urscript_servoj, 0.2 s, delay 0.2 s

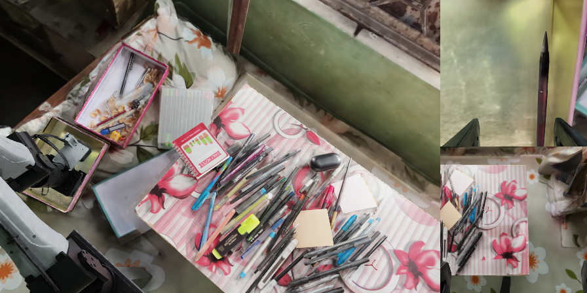R joints -13 78 99 -85 -6 -12, 274 -276 418, 45 0 -89, 0 -100 0, 98. L joints 76 145 47 21 6 66, 91 533 -104, 16 19 -97, 19 -97 -16, 56. Camera 161 77 774, 26 21 -94, 62 -78 0
servoj([-0.2325, 1.3527, 1.7246, -1.4824, -0.1110, -0.2092]) # right
rq_move(0) # right
servoj([1.3351, 2.5366, 0.8260, 0.3607, 0.1125, 1.1467]) # left
rq_move(110) # left

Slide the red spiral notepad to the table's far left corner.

servoj([1.3316, 2.1425, 0.7489, 0.0165, 0.1808, 1.0694]) # left
rq_move(109) # left
